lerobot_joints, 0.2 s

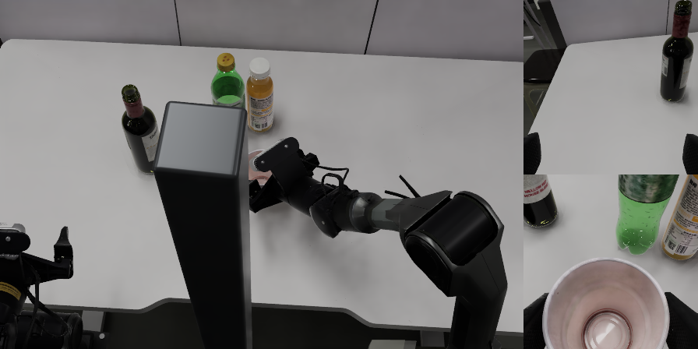R joints 45 108 -47 3 -20 -4, 332 14 109, 59 58 -57, 70 -71 0, 73. L joints -1 1 -28 9 60 0, 114 335 265, 86 14 -49, 8 -99 -15, 99. Camera -232 -30 1122, 48 4 -88, 8 -100 0
{"right_j1.pos": 44.8, "right_j2.pos": 108.0, "right_j3.pos": -47.2, "right_j4.pos": 2.8, "right_j5.pos": -20.0, "right_j6.pos": -4.1, "right_grip.pos": 74, "left_j1.pos": -1.2, "left_j2.pos": 0.9, "left_j3.pos": -28.5, "left_j4.pos": 9.3, "left_j5.pos": 60.4, "left_j6.pos": -0.3, "left_grip.pos": 100}

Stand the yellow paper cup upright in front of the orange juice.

{"right_j1.pos": 44.7, "right_j2.pos": 108.6, "right_j3.pos": -46.8, "right_j4.pos": 2.5, "right_j5.pos": -20.9, "right_j6.pos": -3.9, "right_grip.pos": 72, "left_j1.pos": -1.2, "left_j2.pos": 0.9, "left_j3.pos": -28.5, "left_j4.pos": 9.3, "left_j5.pos": 60.4, "left_j6.pos": -0.3, "left_grip.pos": 100}
